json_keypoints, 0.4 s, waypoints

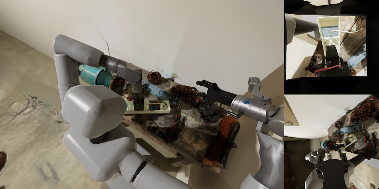R 393 -228 398, 33 82 -47, -2 -49 -87, 58. L 307 51 128, 3 -4 -100, 80 61 0, 66. Camera -1 -209 791, 46 35 -82, 60 -80 0
{"right": {"points": [354.0, -326.4, 454.4, 394.2, -208.9, 432.2, 392.8, -247.1, 364.3]}, "left": {"points": [303.5, 56.2, 248.3, 341.3, 77.4, 128.5, 273.2, 25.4, 128.5]}}

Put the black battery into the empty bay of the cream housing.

{"right": {"points": [354.0, -326.4, 454.5, 394.2, -208.9, 432.3, 392.8, -247.1, 364.3]}, "left": {"points": [303.0, 55.1, 321.0, 357.3, 55.6, 205.7, 288.6, 3.4, 205.3]}}
